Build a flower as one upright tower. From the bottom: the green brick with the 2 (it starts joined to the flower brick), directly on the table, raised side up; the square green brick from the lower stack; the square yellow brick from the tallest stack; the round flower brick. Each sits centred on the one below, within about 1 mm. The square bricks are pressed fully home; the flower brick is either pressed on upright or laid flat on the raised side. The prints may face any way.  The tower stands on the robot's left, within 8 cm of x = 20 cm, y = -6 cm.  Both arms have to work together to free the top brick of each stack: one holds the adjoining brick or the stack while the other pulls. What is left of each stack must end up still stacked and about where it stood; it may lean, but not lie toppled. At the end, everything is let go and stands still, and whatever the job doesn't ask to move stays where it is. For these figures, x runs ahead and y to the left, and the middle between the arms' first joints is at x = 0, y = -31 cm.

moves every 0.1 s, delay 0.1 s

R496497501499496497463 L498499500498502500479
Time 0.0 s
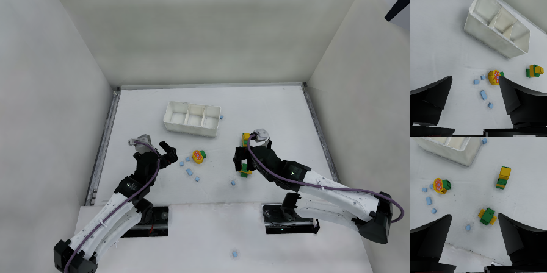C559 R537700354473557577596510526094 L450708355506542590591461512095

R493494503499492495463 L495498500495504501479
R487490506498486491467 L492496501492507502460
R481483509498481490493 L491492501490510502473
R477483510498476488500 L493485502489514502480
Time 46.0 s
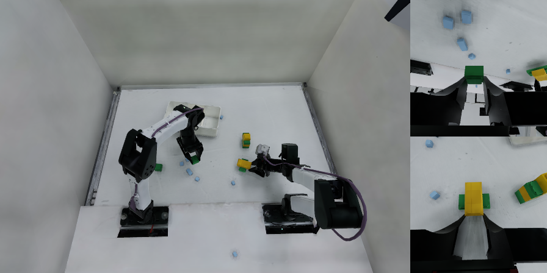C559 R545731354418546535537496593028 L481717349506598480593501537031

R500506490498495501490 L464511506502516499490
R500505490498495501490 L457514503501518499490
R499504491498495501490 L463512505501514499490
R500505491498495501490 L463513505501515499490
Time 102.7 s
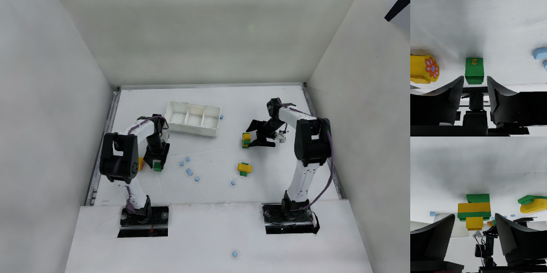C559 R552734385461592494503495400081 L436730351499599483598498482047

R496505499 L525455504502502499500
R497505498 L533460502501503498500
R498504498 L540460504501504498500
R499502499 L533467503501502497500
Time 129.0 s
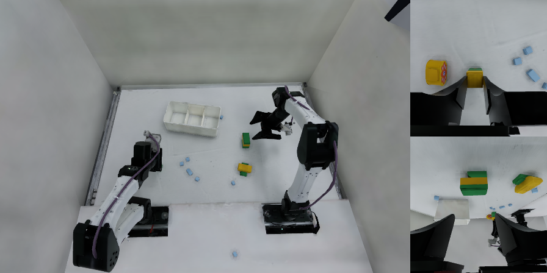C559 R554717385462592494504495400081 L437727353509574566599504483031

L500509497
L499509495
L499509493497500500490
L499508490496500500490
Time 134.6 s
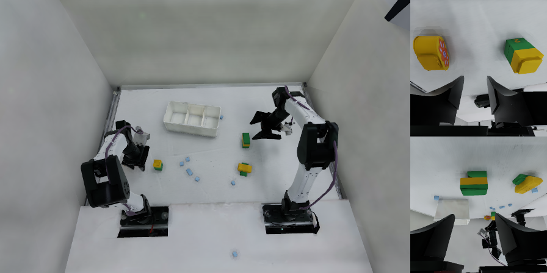C559 R554717385462592494504495400081 L415730347508599507596494473047

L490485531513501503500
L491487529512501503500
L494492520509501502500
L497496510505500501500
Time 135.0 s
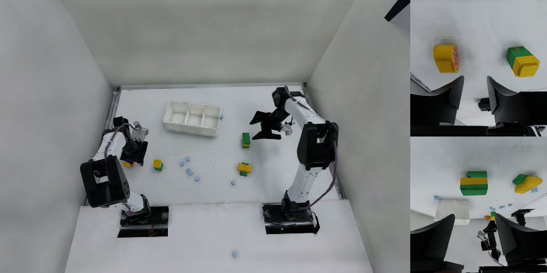C559 R554717385462592494504495400081 L413727353506599516596499472047

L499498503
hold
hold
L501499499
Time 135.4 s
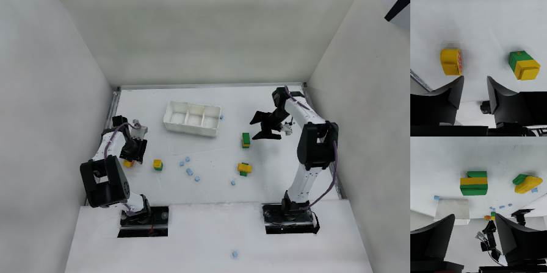C559 R554717385462592494504495400081 L412727355505598518596500472047

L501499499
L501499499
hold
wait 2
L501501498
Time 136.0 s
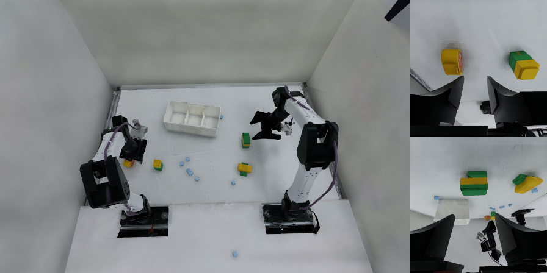C559 R554717385462592494504495400081 L412727355505598519596501472047

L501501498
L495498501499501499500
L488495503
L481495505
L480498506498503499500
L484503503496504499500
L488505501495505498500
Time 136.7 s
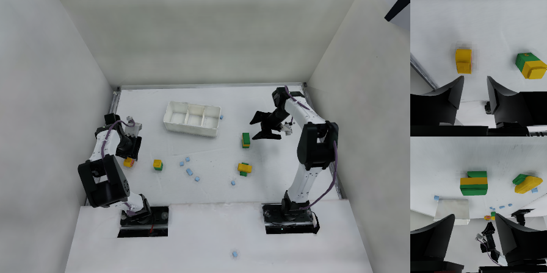C559 R554717385462592494504495400081 L406724357504597522597502474047

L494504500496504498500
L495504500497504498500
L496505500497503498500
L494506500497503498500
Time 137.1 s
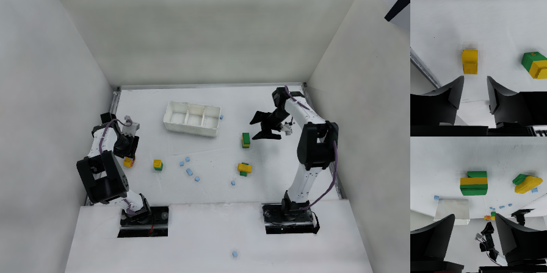C559 R554717385462592494504495400081 L403725358504598521596502472047

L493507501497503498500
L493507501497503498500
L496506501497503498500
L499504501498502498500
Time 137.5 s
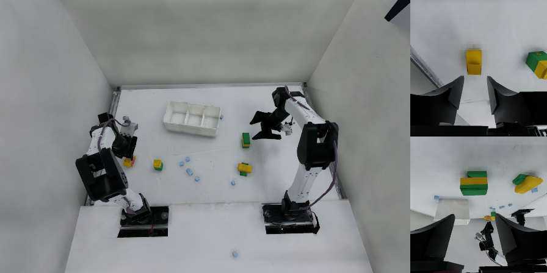C559 R554717385462592494504495400081 L400726359505598520596501471047

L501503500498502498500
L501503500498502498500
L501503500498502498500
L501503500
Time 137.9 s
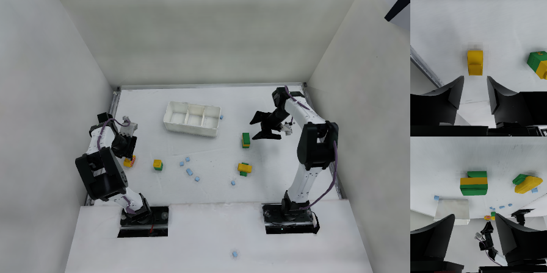C559 R554717385462592494504495400081 L400726359505598520596501471047

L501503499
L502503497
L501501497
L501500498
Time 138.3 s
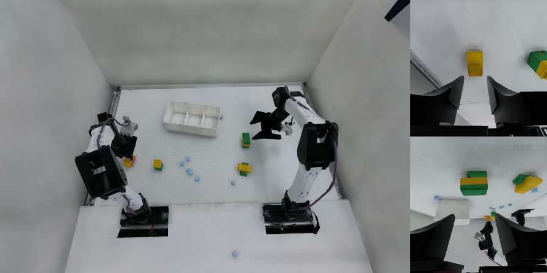C559 R554717385462592494504495400081 L400726359507598518595499469047

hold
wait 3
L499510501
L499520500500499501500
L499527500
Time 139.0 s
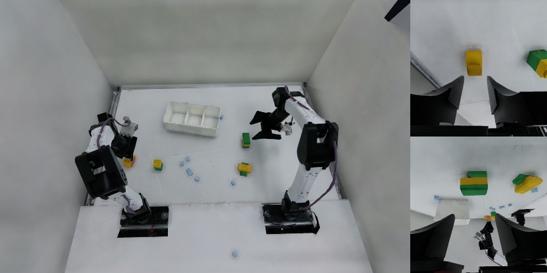C559 R554717385462592494504495400081 L400727359507598518595498469047

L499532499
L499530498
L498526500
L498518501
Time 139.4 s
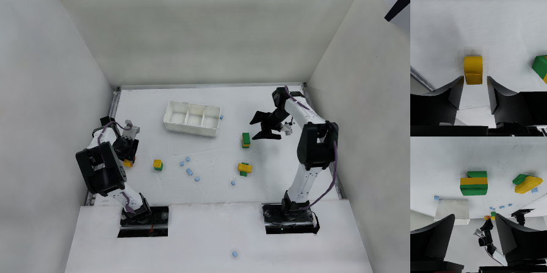C559 R554717385462592494504495400081 L400734359508598517595498469047

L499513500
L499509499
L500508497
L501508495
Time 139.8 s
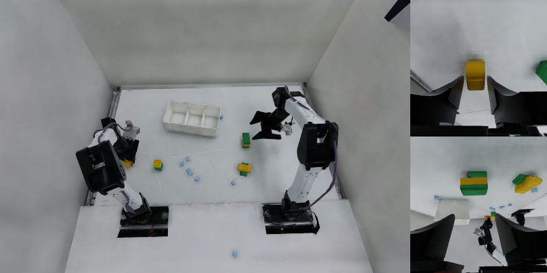C559 R554717385462592494504495400081 L400736360507598519595499469047

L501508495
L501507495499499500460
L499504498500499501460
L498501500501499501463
